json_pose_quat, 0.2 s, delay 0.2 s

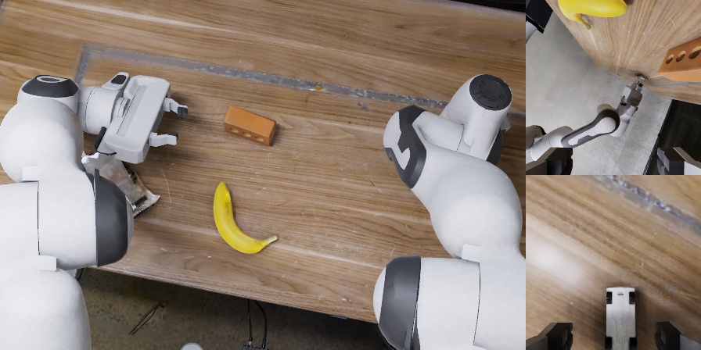R 655 -277 51, 1 1 -100, 50 -87 -1, 59. L 570 233 164, 0 -100 0, 90 0 -43, 60. Camera 155 -5 1285, 30 5 -95, 18 -98 0
{"right": {"position": [0.655, -0.277, 0.051], "rotation": [0.004, -0.967, -0.256, -0.006], "gripper": 0.059}, "left": {"position": [0.570, 0.233, 0.164], "rotation": [0.377, 0.377, 0.598, -0.598], "gripper": 0.060}}

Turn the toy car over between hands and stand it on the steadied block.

{"right": {"position": [0.665, -0.279, 0.041], "rotation": [0.000, -0.966, -0.259, 0.001]}, "left": {"gripper": 0.061}}
